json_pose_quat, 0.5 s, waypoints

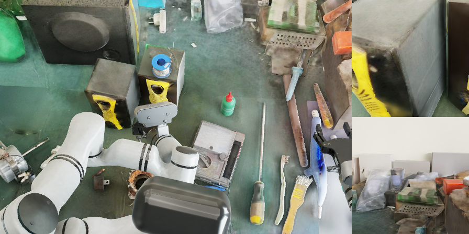R 425 -325 158, 93 26 -27, 28 -96 2, 64. L 393 162 49, 56 47 -68, 49 -85 -19, 0. Camera -89 -41 1106, 44 10 -89, 22 -98 0
{"right": {"position": [0.425, -0.325, 0.158], "rotation": [0.076, -0.788, -0.118, -0.600], "gripper": 0.064}, "left": {"position": [0.393, 0.162, 0.049], "rotation": [0.184, -0.894, -0.201, -0.357], "gripper": 0.000}}

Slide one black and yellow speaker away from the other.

{"left": {"position": [0.408, 0.179, 0.043], "rotation": [0.186, -0.894, -0.200, -0.356]}}
